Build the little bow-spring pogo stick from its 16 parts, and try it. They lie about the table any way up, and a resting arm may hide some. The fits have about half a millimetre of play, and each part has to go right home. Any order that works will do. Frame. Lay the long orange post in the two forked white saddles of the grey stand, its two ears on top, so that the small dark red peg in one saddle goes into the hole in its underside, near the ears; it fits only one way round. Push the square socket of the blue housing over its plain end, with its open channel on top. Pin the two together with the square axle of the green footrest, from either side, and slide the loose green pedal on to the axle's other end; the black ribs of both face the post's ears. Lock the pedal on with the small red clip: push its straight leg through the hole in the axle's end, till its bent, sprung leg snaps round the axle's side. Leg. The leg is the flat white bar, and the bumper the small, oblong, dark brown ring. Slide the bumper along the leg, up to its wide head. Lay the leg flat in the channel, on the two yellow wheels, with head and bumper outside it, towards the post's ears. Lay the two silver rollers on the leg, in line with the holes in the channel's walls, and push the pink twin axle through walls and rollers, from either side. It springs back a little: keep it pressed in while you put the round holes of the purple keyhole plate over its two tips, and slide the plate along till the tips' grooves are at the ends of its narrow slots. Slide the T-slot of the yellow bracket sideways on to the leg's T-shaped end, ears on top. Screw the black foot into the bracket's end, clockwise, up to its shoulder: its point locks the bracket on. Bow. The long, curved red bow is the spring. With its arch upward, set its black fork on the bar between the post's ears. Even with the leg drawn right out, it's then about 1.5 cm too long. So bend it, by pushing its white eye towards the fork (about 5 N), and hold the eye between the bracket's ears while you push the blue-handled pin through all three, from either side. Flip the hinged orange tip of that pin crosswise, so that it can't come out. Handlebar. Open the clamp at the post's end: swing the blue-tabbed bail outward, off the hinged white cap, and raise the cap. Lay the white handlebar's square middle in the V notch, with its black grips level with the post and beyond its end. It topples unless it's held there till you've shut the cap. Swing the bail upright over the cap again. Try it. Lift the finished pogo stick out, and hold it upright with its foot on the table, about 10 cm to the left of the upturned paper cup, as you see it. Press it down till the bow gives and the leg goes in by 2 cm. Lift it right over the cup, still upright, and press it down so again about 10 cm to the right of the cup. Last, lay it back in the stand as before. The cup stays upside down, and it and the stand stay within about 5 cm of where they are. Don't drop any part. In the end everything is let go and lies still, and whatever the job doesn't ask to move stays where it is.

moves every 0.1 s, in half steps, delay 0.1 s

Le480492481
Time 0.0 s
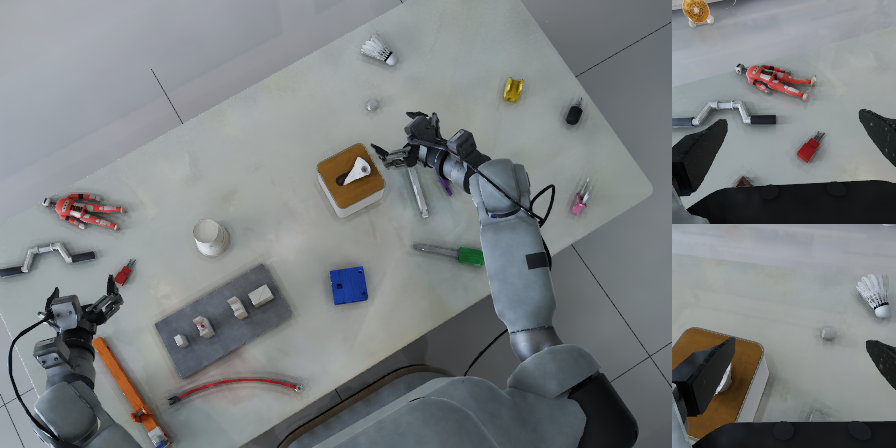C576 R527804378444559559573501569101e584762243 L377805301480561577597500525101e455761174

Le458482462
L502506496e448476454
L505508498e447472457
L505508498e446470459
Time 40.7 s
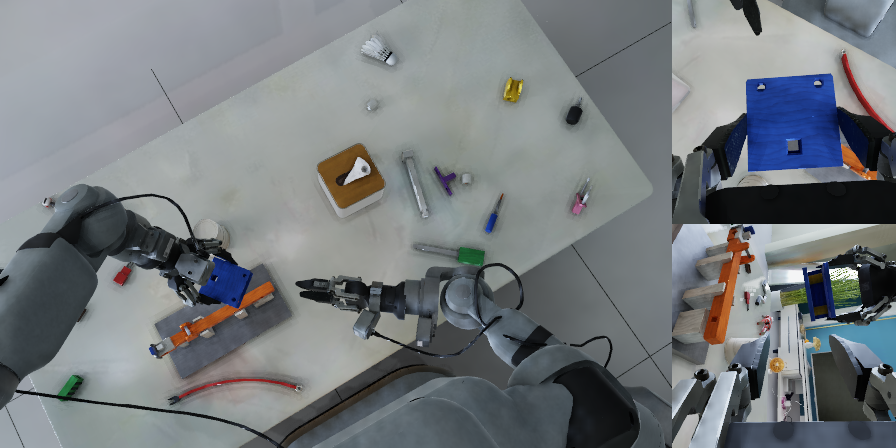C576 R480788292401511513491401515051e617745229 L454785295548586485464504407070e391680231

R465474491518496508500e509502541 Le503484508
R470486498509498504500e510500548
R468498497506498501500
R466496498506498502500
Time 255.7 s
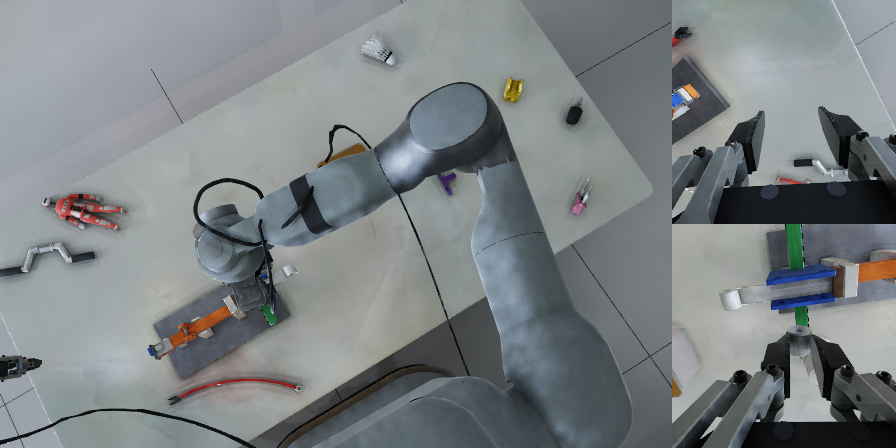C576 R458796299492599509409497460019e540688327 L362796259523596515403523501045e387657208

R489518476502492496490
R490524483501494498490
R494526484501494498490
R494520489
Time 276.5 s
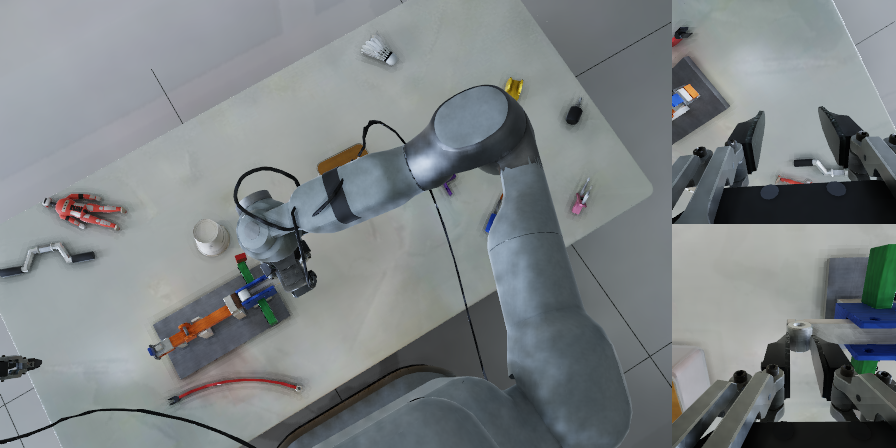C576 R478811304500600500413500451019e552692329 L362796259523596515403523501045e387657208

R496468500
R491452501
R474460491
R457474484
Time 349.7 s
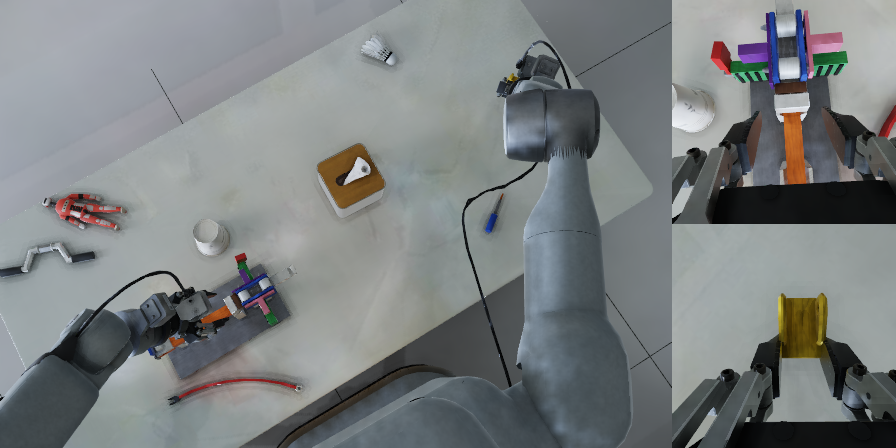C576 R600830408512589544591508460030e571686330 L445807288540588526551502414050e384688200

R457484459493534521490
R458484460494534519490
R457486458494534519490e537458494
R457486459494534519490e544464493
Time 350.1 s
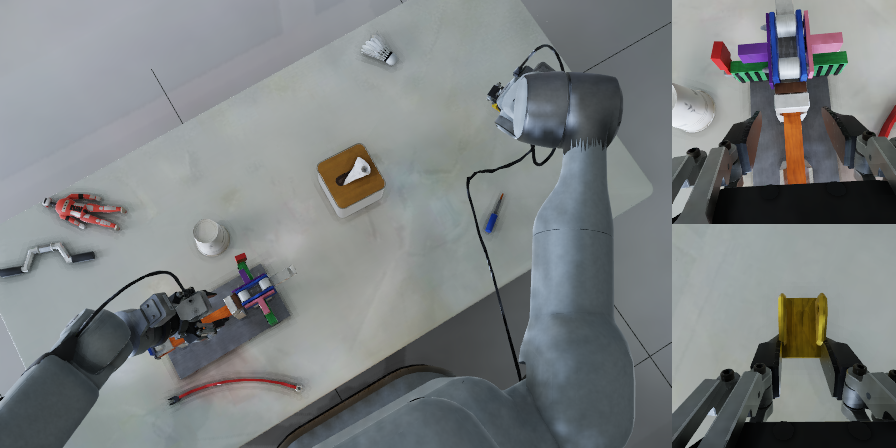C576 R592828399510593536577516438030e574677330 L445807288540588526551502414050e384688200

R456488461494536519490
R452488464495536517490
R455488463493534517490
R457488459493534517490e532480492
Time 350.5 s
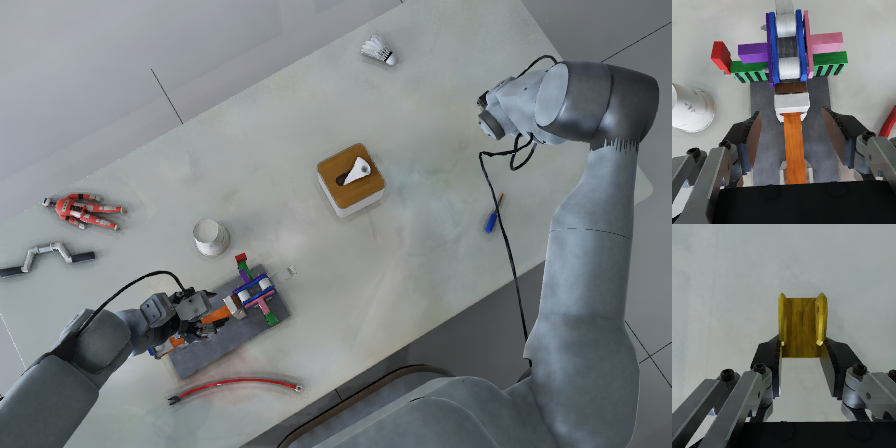C576 R583826390507595529556521420030e580672329 L445807288540588526551502414050e384688200

R458488462494536515490e532484492
R454490460494536515490
R453488462494536515490
R456488461494536515490
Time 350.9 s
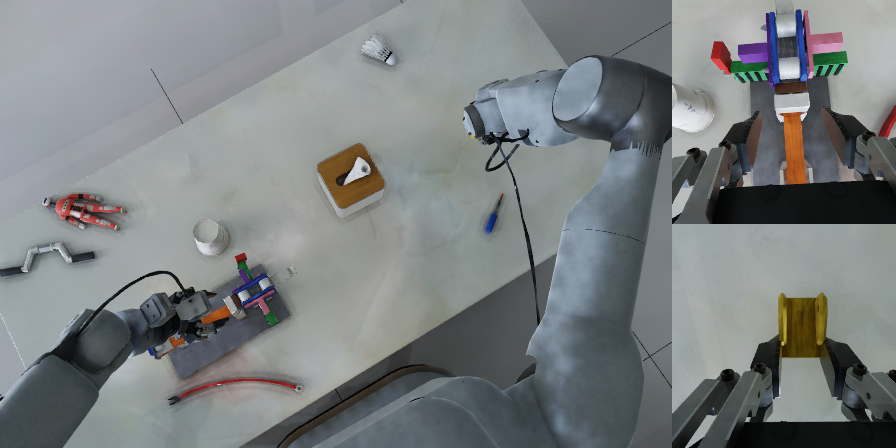C576 R575824381505597523530521407030e585669327 L445807288540588526551502414050e384688200

R458490462494536513490
R456490461493536512490
R456490461493536512490
R457490464494536513490
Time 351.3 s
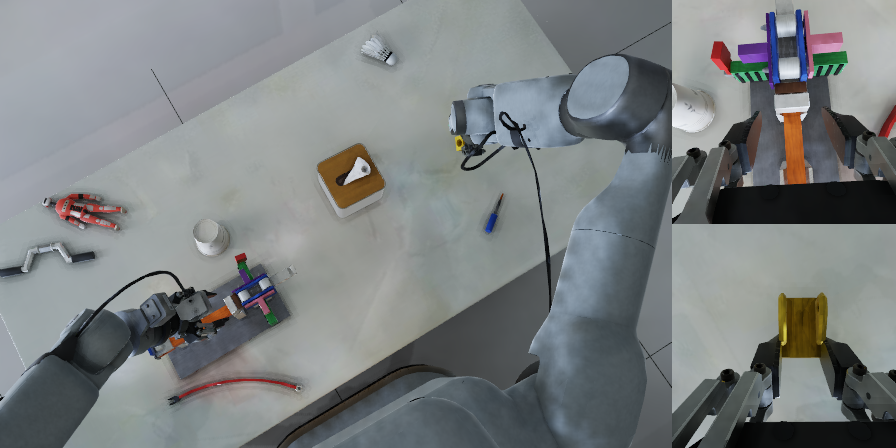C576 R567822373502599517502517401030e589668326 L445807288540588526551502414050e384688200

R458490462495536511490
R458490462493536510490
R453490462491536511490
R458492462492536509490
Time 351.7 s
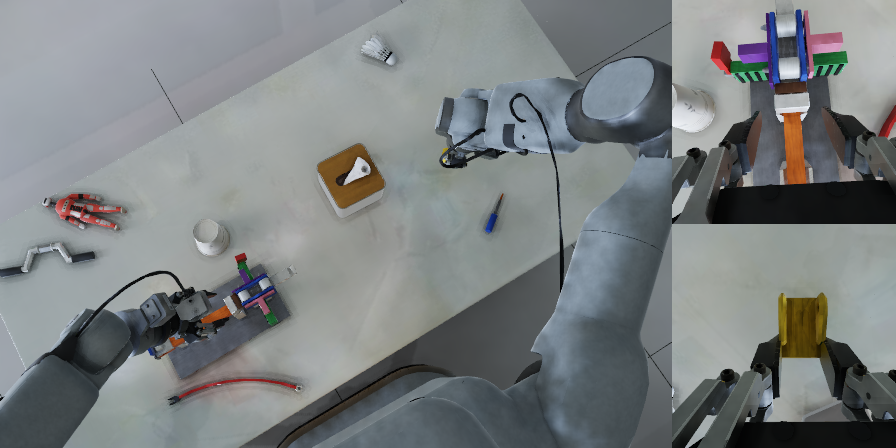C576 R559820365499599512474511404030e593668325 L445807288540588526551502414050e384688200

R460494461494536508490
R459494458492536509490
R459494458492536509490e490494502
R460492461492538508490e482488505
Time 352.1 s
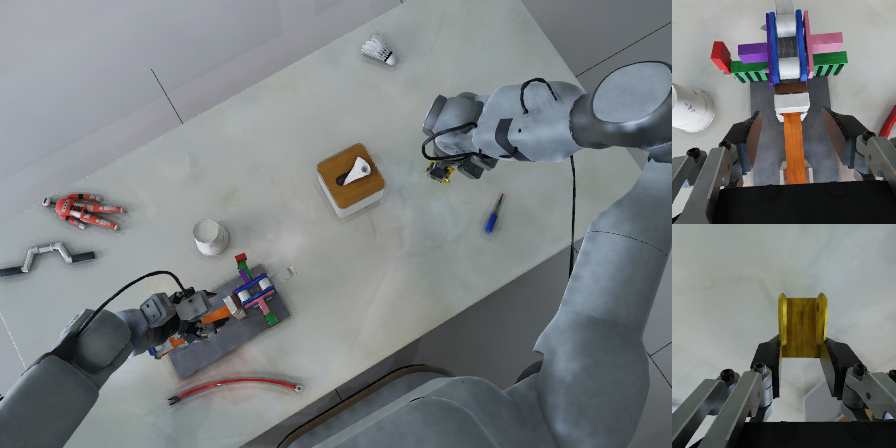C576 R550819356494600507447503415030e596669324 L445807288540588526551502414050e384688200

R465492461491536505490
R466494462491536505490
R460494461491536507490
R461496459491534507490e489496504
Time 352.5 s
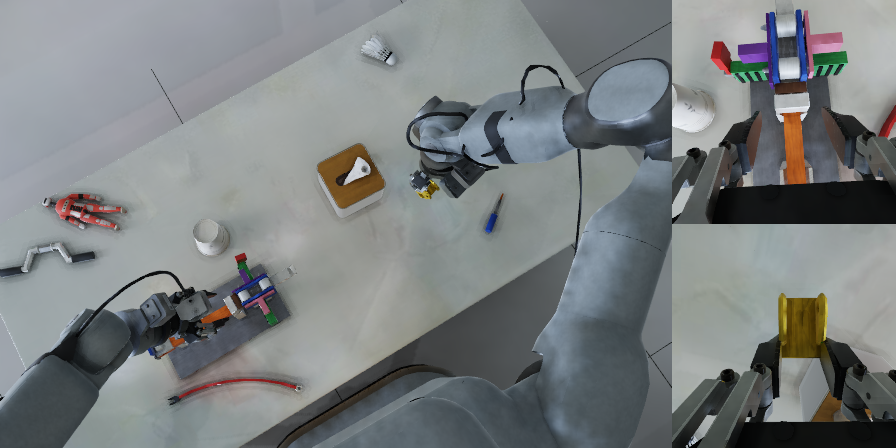C576 R542817348492600502426495433030e594668325 L445807288540588526551502414050e384688200

R460494461491536505490e487494505
R465494461490536502490
R462494462491536507490
R458494460491534507490
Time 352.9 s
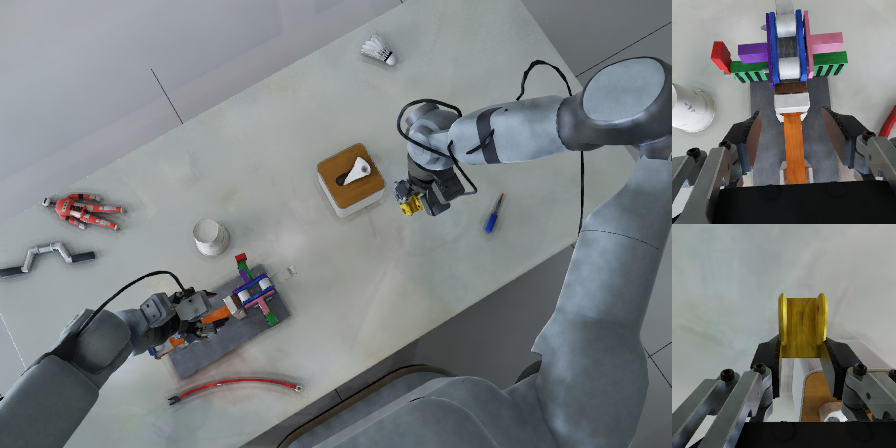C576 R534816340488599498411488456030e593669325 L445807288540588526551502414050e384688200

R463496460489536504490
R460496461489536504490
R460496461489536504490
R458494460487536505490
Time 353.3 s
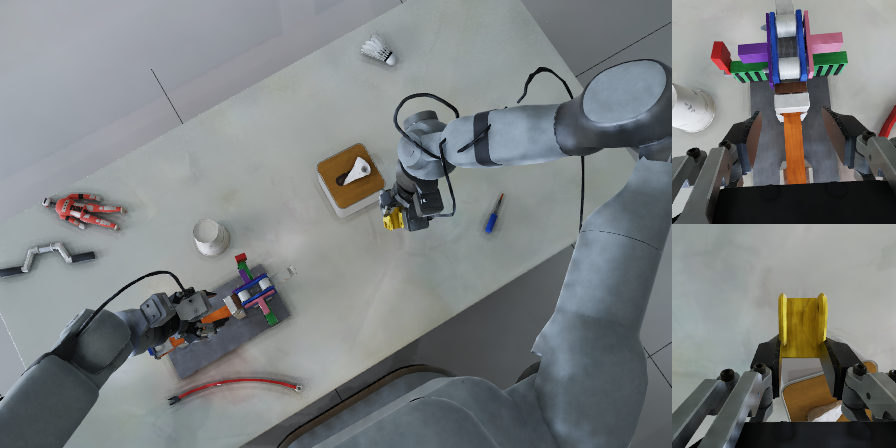C576 R526815332484598494403483483030e593671325 L445807288540588526551502414050e384688200

R458494460487534505490
R461496464488534503490
R463496460486536503490
R460496461486536503490
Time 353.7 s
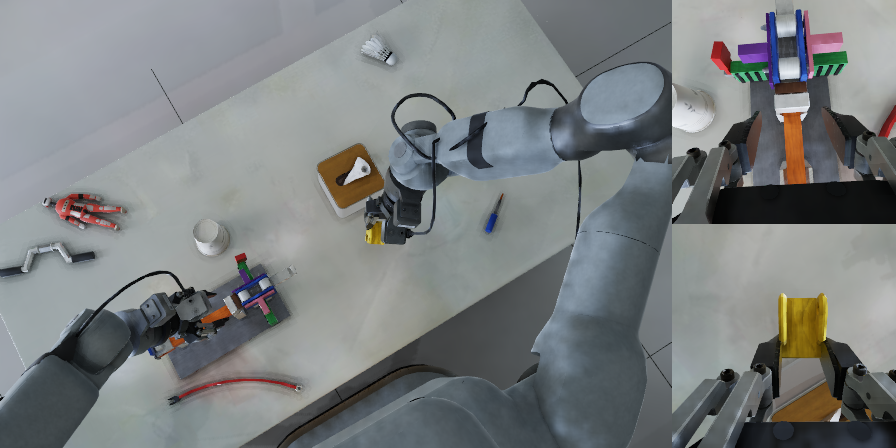C576 R517814324479597489403480511030e593673325 L445807288540588526551502414050e384688200

R460496461486536503490
R460498461485534504490
R461498459485534504490
R462498462484534502490
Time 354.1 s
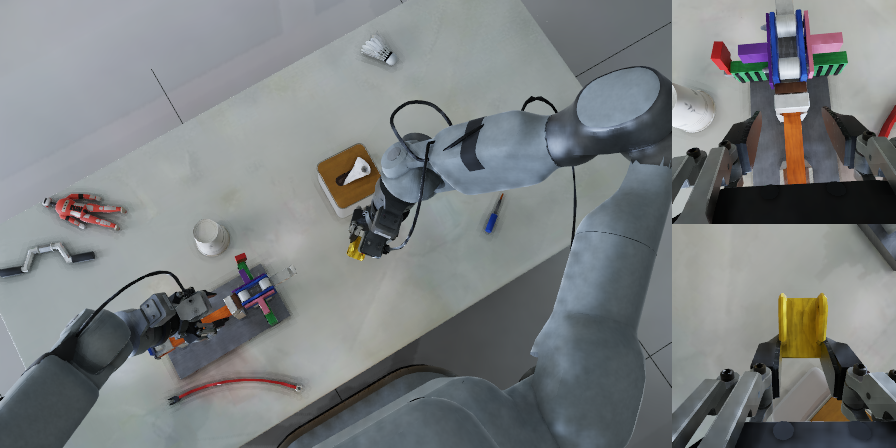C576 R509813316473595485410480539030e593677325 L445807288540588526551502414050e384688200

R460496461484534502490
R457498464483534504490
R458498460481534503490
R461500464482534501490
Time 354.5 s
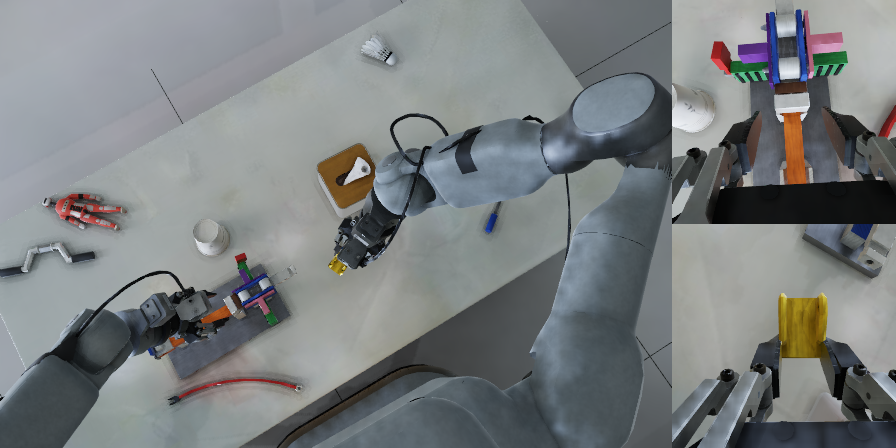C576 R501812309467593481424486563030e593682325 L445807288540588526551502414050e384688200

R458500462481532503490e504536495
R460500465481530503490e504538495
R468502473484526502490
R473502482488520502490
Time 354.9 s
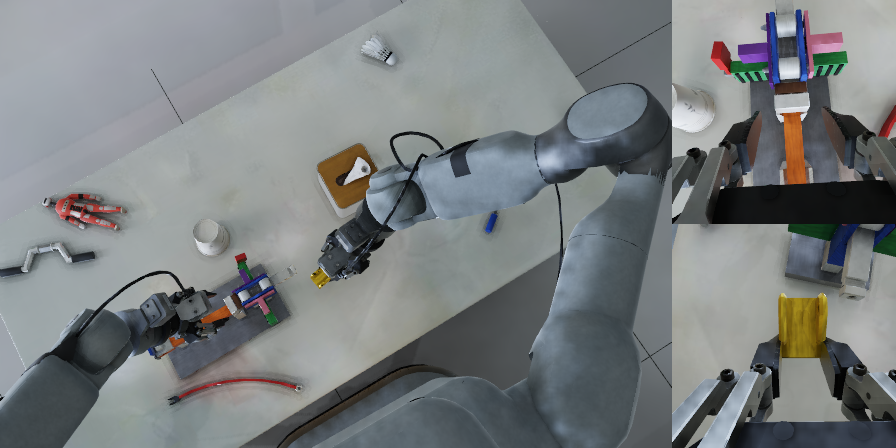C576 R493812302461589477439494579030e593687325 L445807288540588526551502414050e384688200

R478508490491516501490
R481510498493510501490
R487512505496508500490
R487510505496508500490
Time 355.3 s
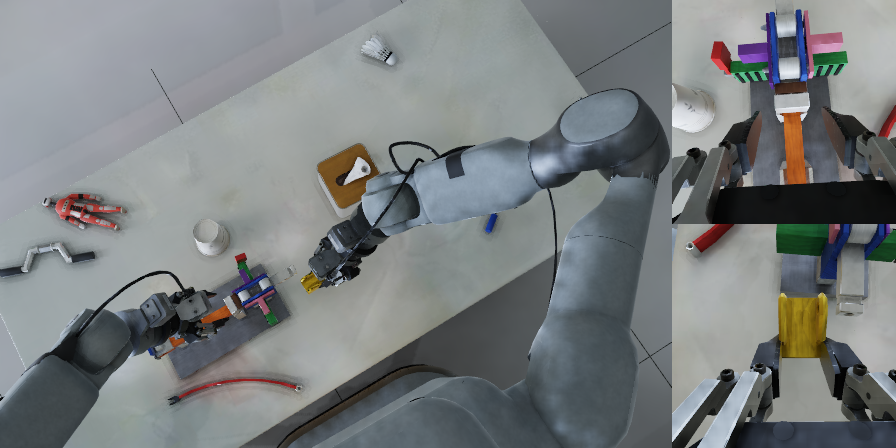C576 R489814301459588476446498584030e592691325 L445807288540588526551502414050e384688200

R488510503496508500490
R488510503496508500490
R488510503496506500490
R492506503
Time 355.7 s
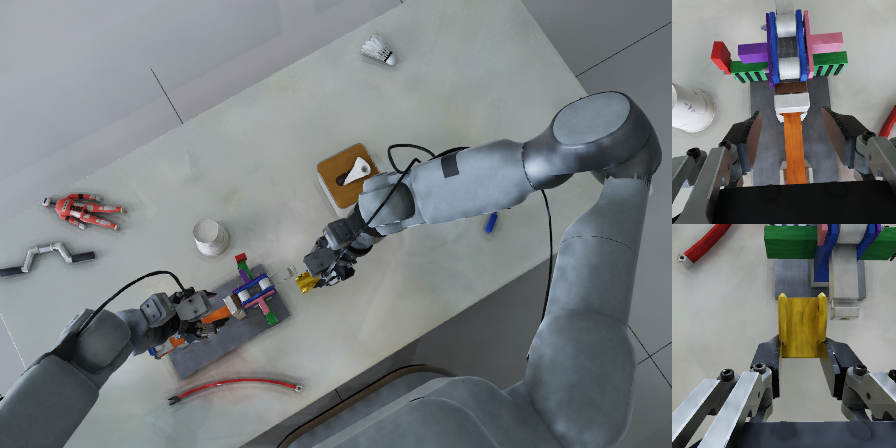C576 R487816301457587475450501587030e591693325 L445807288540588526551502414050e384688200

R497502503
hold
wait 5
R498500504
R496500505498500499490
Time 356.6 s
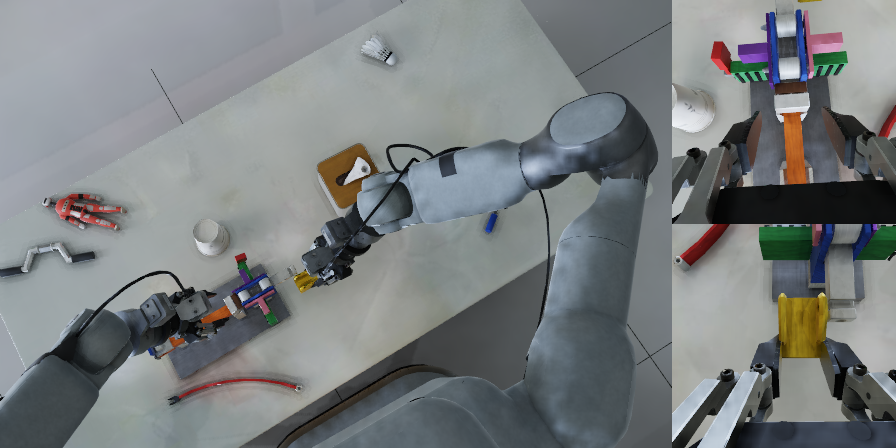C576 R486816301457587475451501587030e590693325 L445807288540588526551502414050e384688200

R495500507
R495498507498500499490
R496498509
R494498513498500499490
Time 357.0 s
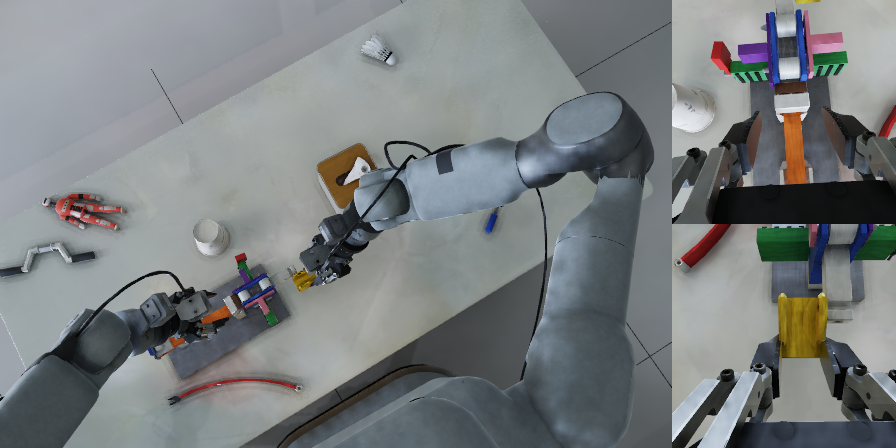C576 R486816302458587473451503587030e589694325 L445807288540588526551502414050e384688200

R494498515
R493498517499502497490
R492498514
R492498514498500499490
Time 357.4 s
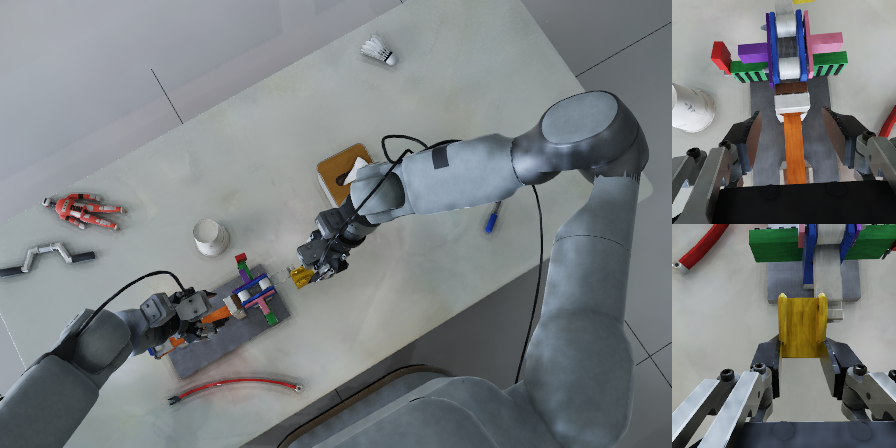C576 R484816304459587472451505587030e587694326 L445807288540588526551502414050e384688200

R495498511
R497498512
R497498507
R497498507
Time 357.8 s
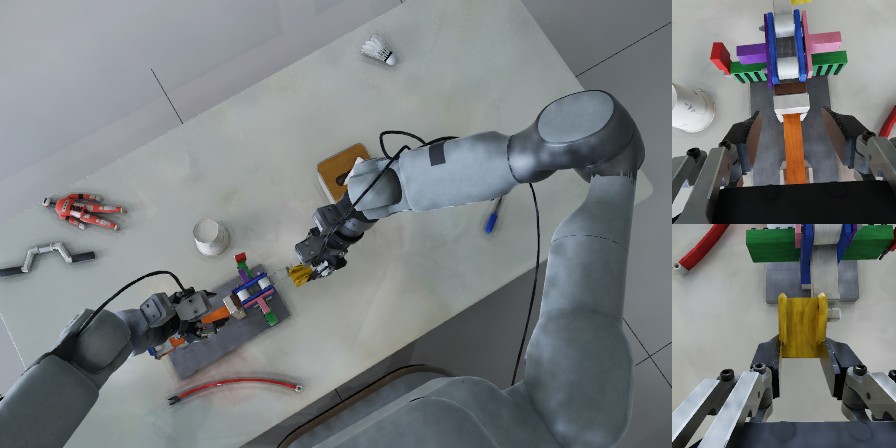C576 R484816304459586470451507587030e586694326 L445807288540588526551502414050e384688200

R497498507
R497498507
R497498507
R497498507
R498498506
hold
R503500497
R503500497
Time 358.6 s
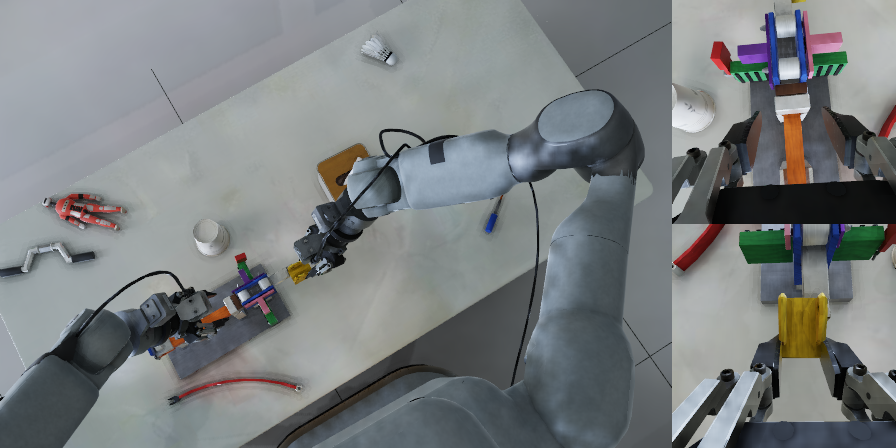C576 R484816305459586471451506587030e586694326 L445807288540588526551502414050e384688200

R503500497
R504502495
R504502495
R504502495
R503502497
R503502497
R499500502
R497500507
R493500510
R491500511
R492500509
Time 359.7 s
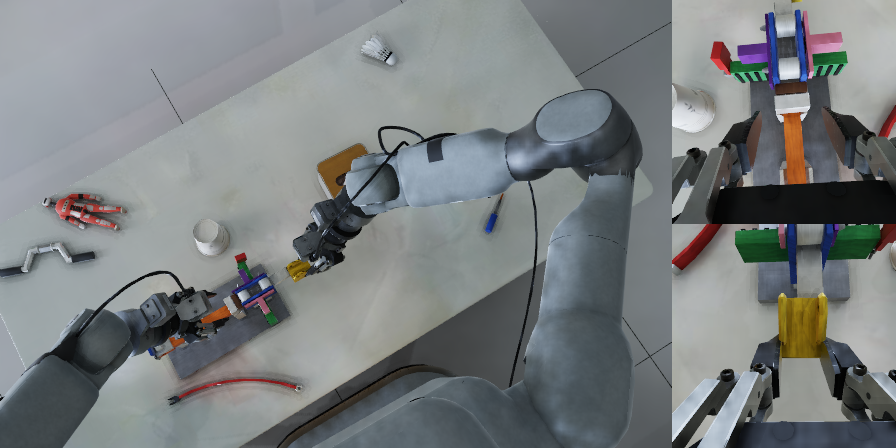C576 R483816307459587471451506587030e585694326 L445807288540588526551502414050e384688200

R493500510
R493498512
R493498512
R493498512
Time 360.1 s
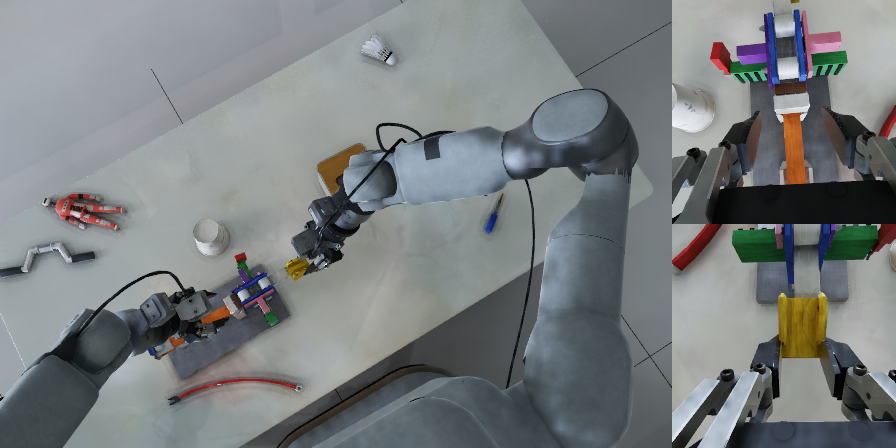C576 R483816307460586470451507587030e584694327 L445807288540588526551502414050e384688200

R493498512
R493498510
R493498510
R493498512
R493498512
R493498510
R493498510
R493498512
R493498512
R493498510
R493498510
R494498508506502501490
R498498506507502503490
R501498503506500502490
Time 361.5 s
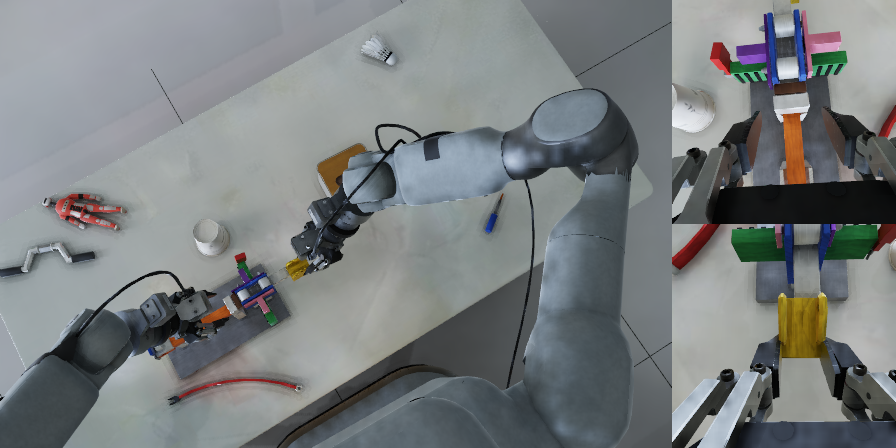C576 R482816308459587473451504587031e585694327 L445807288540588526551502414050e384688200

R506500496
R503500497
R504502502
R502502505
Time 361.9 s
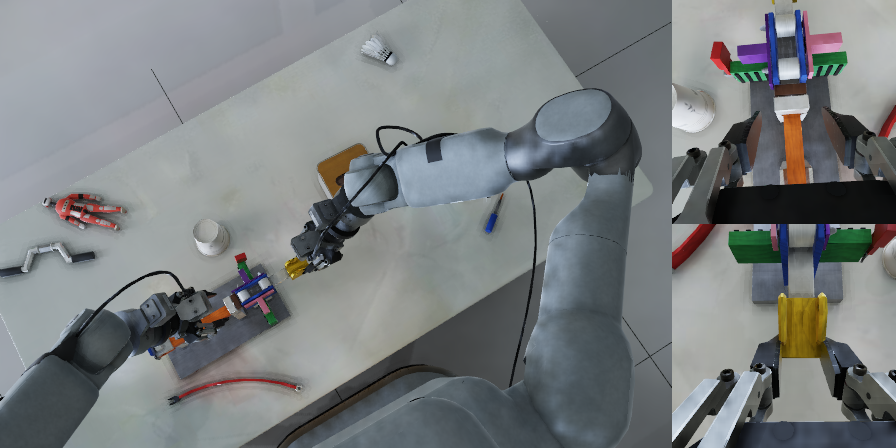C576 R482815308458587473451503587031e585693326 L445807288540588526551502414050e384688200

R501504507
R498502504
R498500504
R498500504
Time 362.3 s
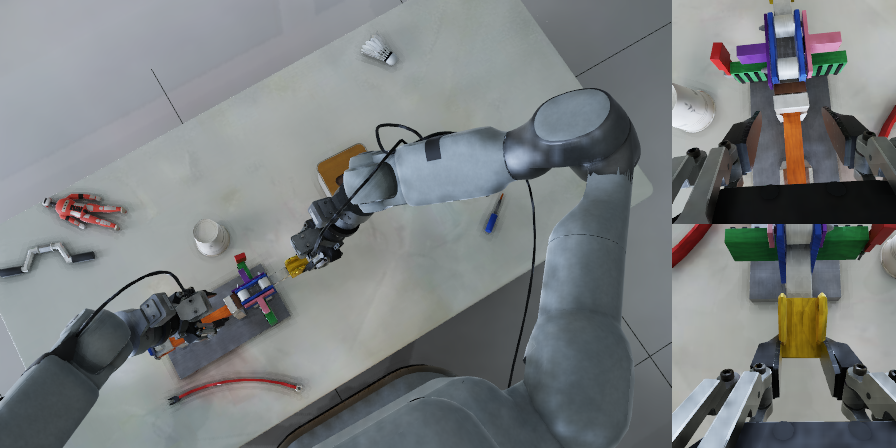C576 R482816309459587473451504587031e585693327 L445807288540588526551502414050e384688200

R498500504
R498500504
R498500504
R498500504
R498500504
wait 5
R499500502500500500514
R499500502500500500512
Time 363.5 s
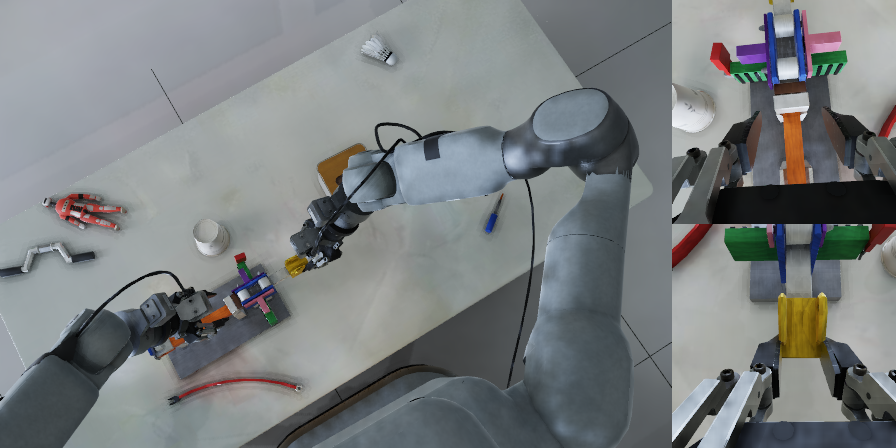C576 R482816309459587473451504587031e584693327 L445807288540588526551502414050e384688200

R499500502500502500510
R501500494
R501500492
R503500493
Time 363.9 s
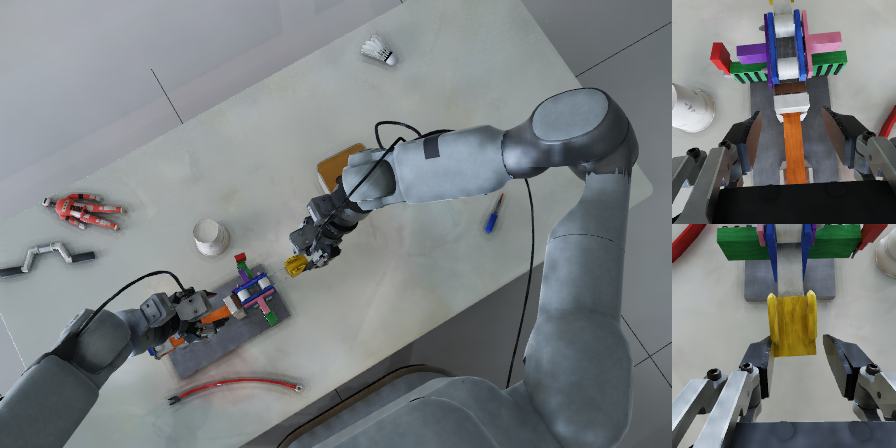C576 R481816310458587474452503587041e584693327 L445807288540588526551502414050e384688200

R503500493
R503500493
R503500493
R503500493
R503502493
R502502494
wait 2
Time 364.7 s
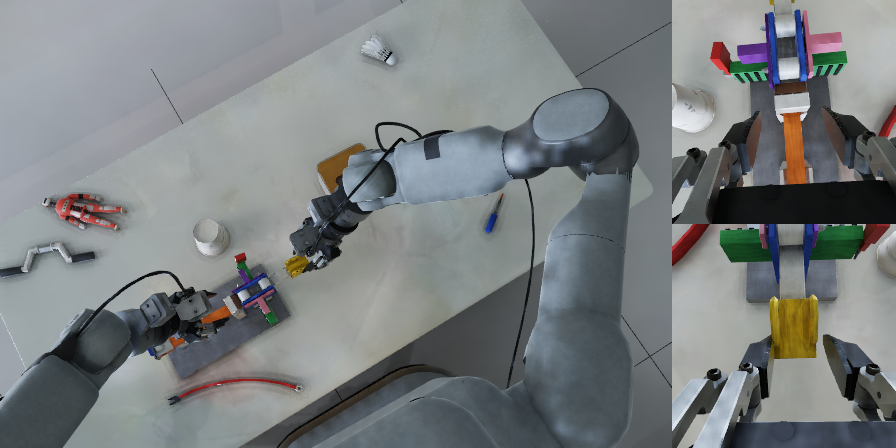C576 R482816310459587474452504587041e586693326 L445807288540588526551502414050e384688200

hold
R510484502
R518466510
R525454522502502501500
R532454522503504499500
R547472527505516493510
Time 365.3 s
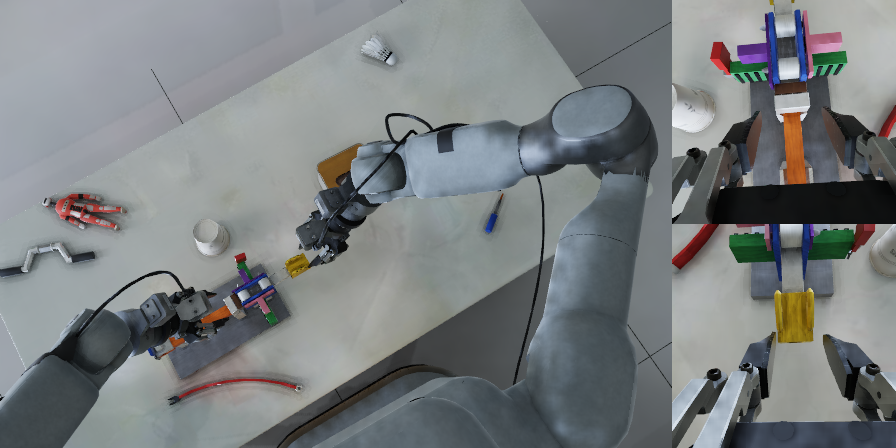C576 R487808313459587474453504588041e592689325 L445807288540588526551502414050e384688200

R558486532507526488510
R549494517504518491507
R547496516503518493500
R560500528507528490500
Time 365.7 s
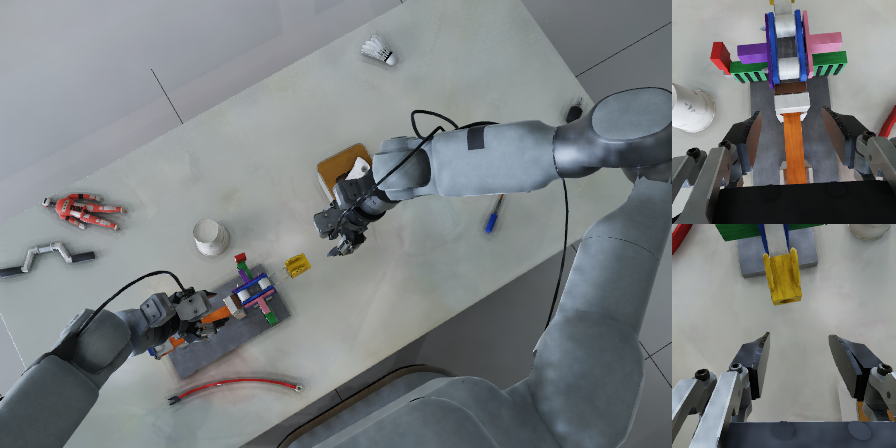C576 R496806318461591485468503595051e601685322 L445807288540588526551502414050e384688200

R548502521506522492500
R544500515503520493500
R557502525504528491500
R545500522504520495500
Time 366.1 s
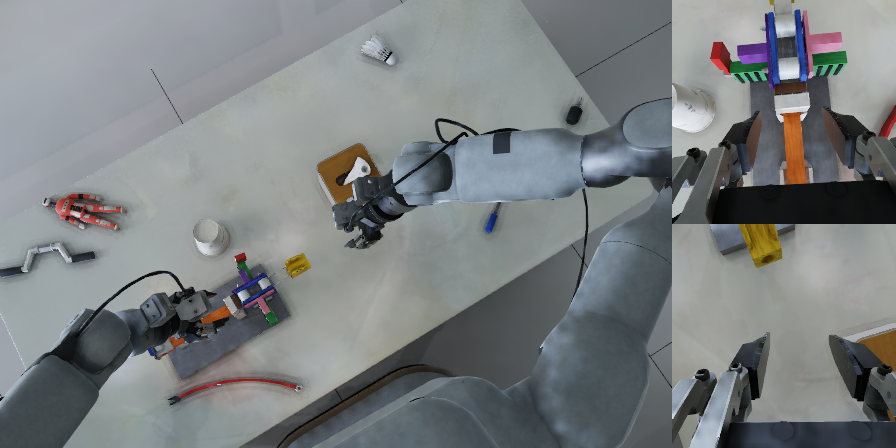C576 R508806325466594496488500599051e609684317 L445807288540588526551502414050e384688200

R540500517503520497500
R554502527505528493500e532486477
R545502522504522495500e522484485
R546504520503520497500
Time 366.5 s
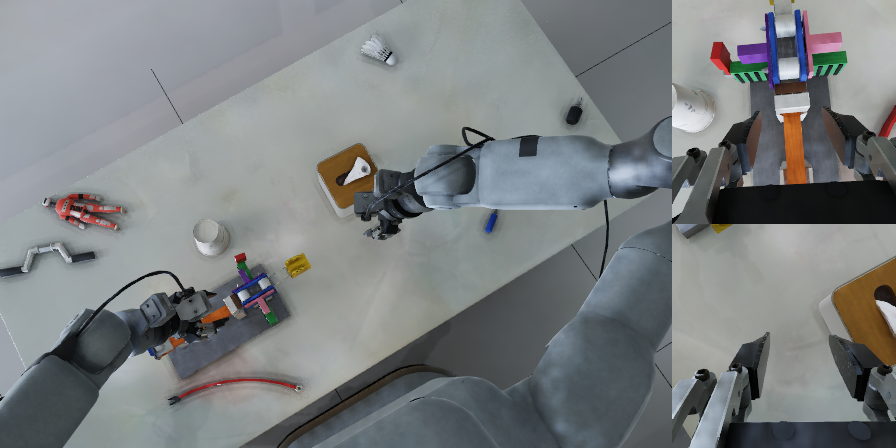C576 R517806329468595504504497600051e616683312 L445807288540588526551502414050e384688200

R559506525504528495500
R550506520502522494500
R546506515502520496500
R555504528503528497500
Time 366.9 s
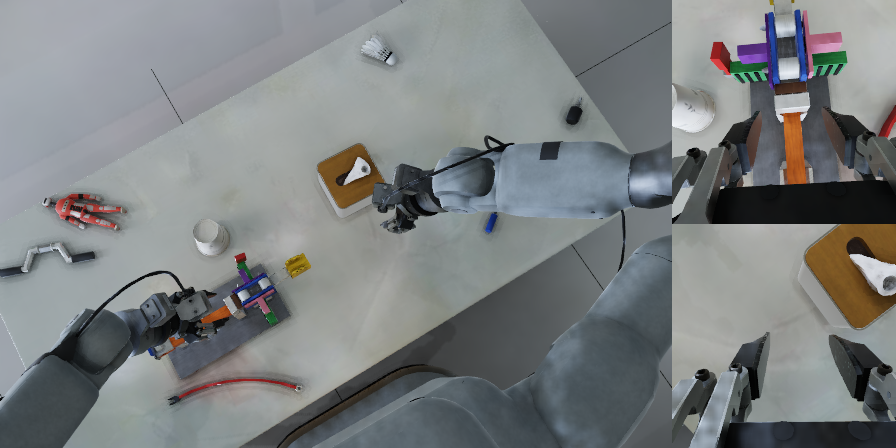C576 R527807334472595512521494598051e622681308 L445807288540588526551502414050e384688200

R550504521503522497500
R545504522504522500500e518488484
R555504530504530500500e519488480
R553508523502522496500
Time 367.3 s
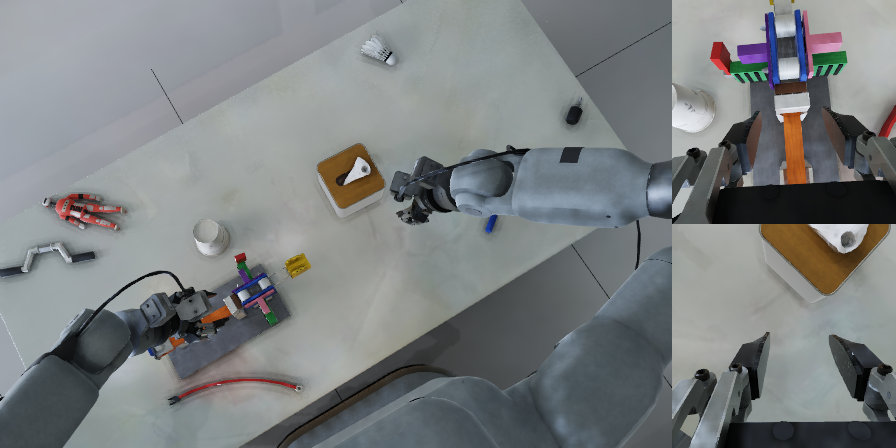C576 R538807340476595520540491591051e626680303 L445807288540588526551502414050e384688200

R549506523503522499500
R559506530504530500500
R553508523503524499500
R549508523502522501500
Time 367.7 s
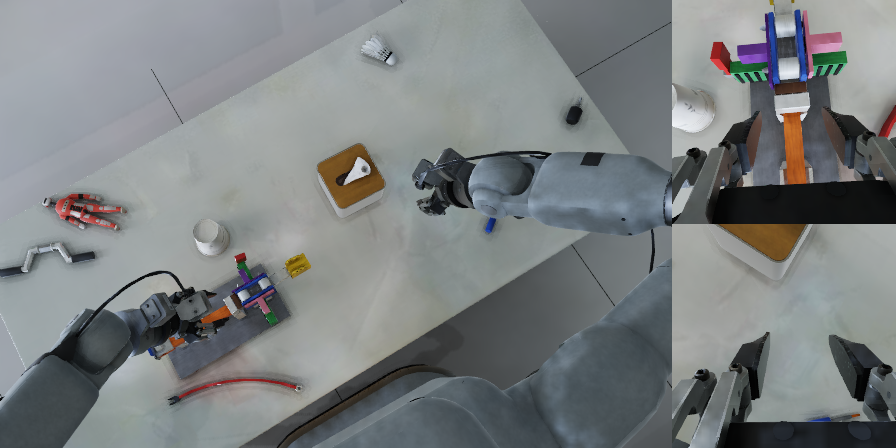C576 R548808345480595525555489583051e630680299 L445807288540588526551502414050e384688200

R558508532504528502500
R554506527504524500500
R552506527504524502500
R558506532503528503500
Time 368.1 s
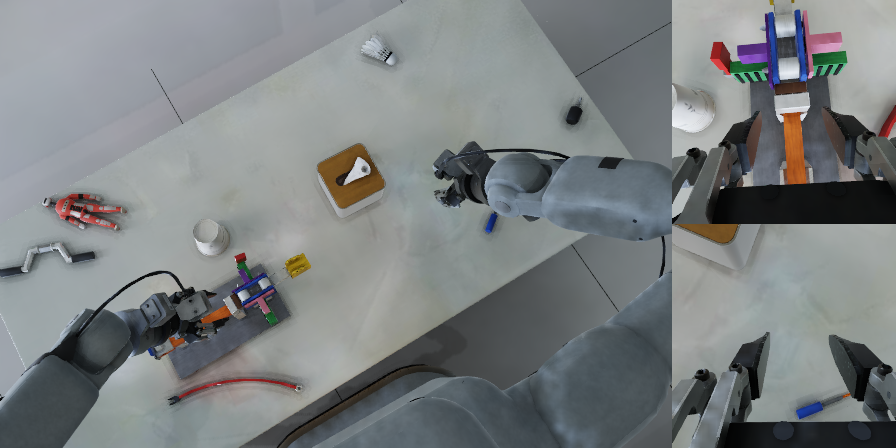C576 R557809350484594530569489572051e633679295 L445807288540588526551502414050e384688200

R555506530503524499500
R552506531503524499500
R557506535505528504500
R555506530504524502500
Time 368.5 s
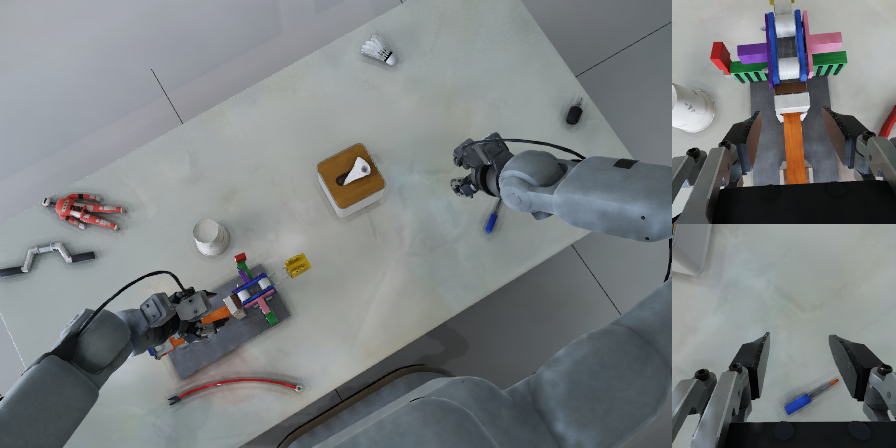C576 R569811357488593535582489556051e635679293 L445807288540588526551502414050e384688200

R556508526502524501500
R558508532503528503500
R557506529504524502500
R557508529504522502500
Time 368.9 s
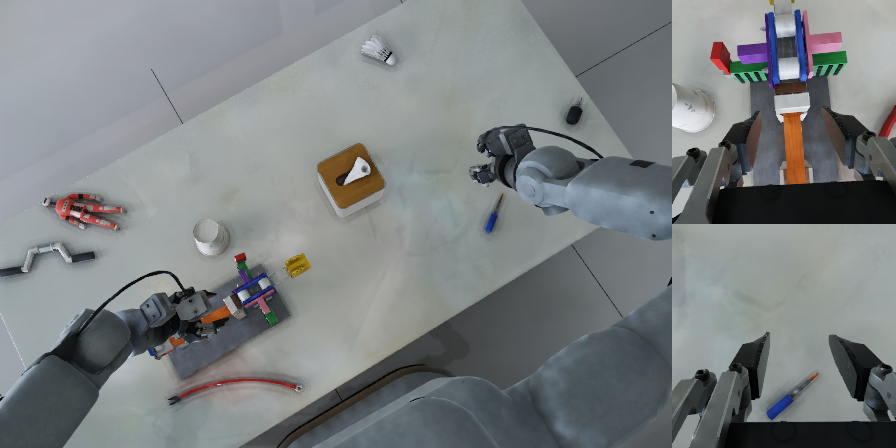C576 R579812362493592538591490541051e636679291 L445807288540588526551502414050e384688200

R562510533504528502500
R558508527504524502500
R556508526504522502500
R563512530504528502500
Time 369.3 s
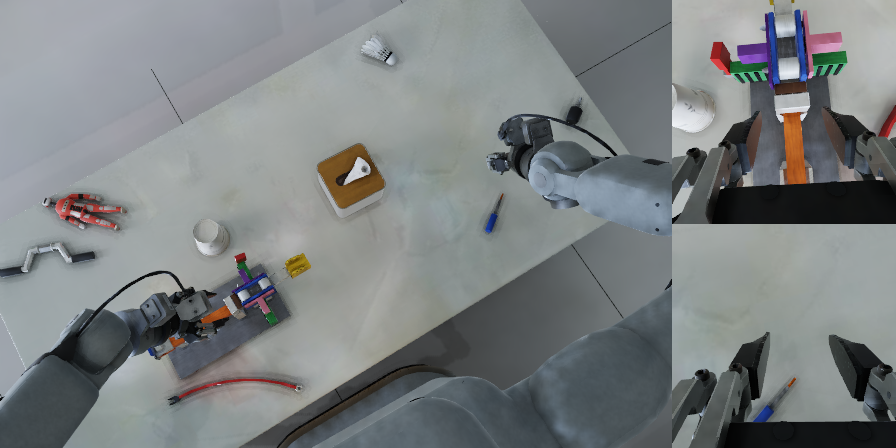C576 R589813368497591541597492524051e637679290 L445807288540588526551502414050e384688200

R559512525502524501500
R557512525502522501500
R565514530504528502500
R557512525502524501500
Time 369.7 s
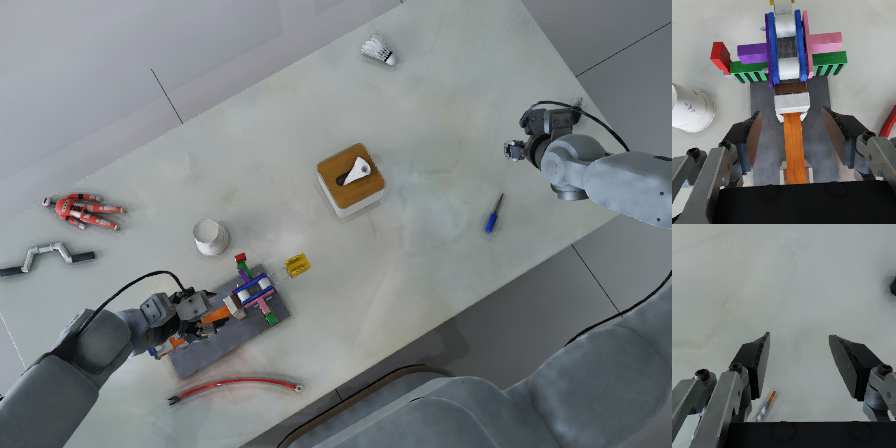C576 R601815374503590543600494504051e636679291 L445807288540588526551502414050e384688200

R560514524502522501500
R565514530504526502500
R560512524504524500500
R559514525504524500500
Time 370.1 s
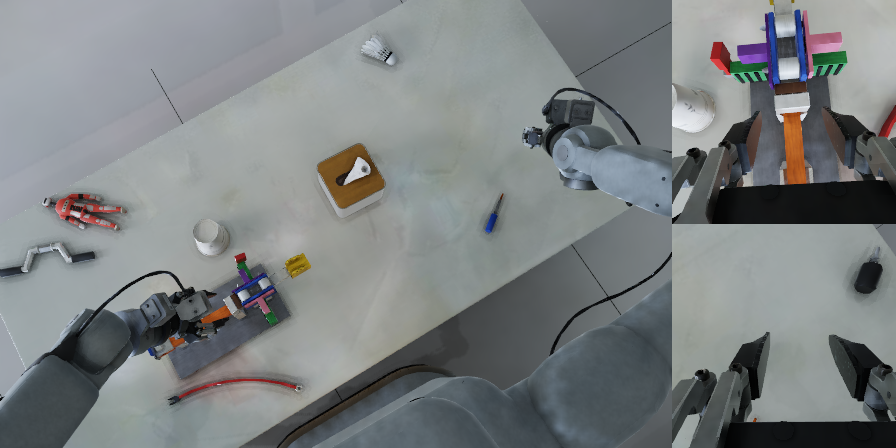C576 R612816380509589544599496487051e634680294 L445807288540588526551502414050e384688200

R564518528504526502500
R561514526503522499500
R563514525503522499500
R559516530504524500500
